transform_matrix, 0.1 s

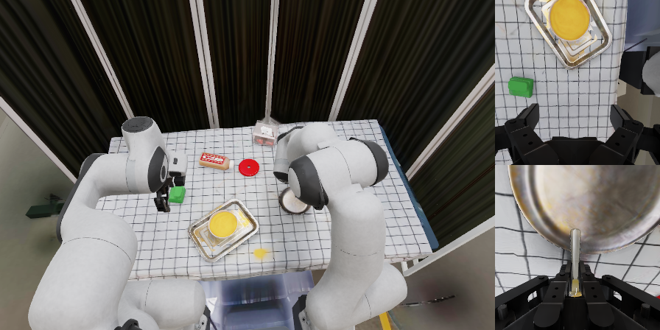R 532 -210 25, 41 6 -91, -14 99 0, 8. L 319 260 297, -4 1 -100, -100 0 4, 85. Camera -130 19 1108, 57 -2 -82, -4 -100 0
right matrix: -0.902 -0.145 0.408 0.532 -0.132 0.989 0.060 -0.210 -0.412 0.000 -0.911 0.025; gripper: 0.008
left matrix: 0.002 -0.999 -0.045 0.319 -1.000 -0.002 0.007 0.260 -0.007 0.045 -0.999 0.297; gripper: 0.085

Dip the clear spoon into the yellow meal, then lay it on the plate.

right matrix: -0.903 -0.143 0.406 0.528 -0.130 0.990 0.060 -0.210 -0.411 0.002 -0.912 0.026; gripper: 0.000
